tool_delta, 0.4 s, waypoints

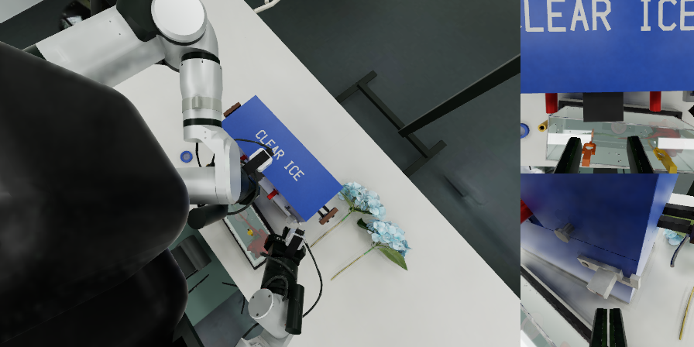R 82 757 -16, 21 61 77, 93 12 -35, 0. L -41 642 118, 24 95 20, 65 0 -76, 41. Camera 894, 0 98 22, 100 0 0

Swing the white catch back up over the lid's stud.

R499499516498505508500 L500501501500500500499
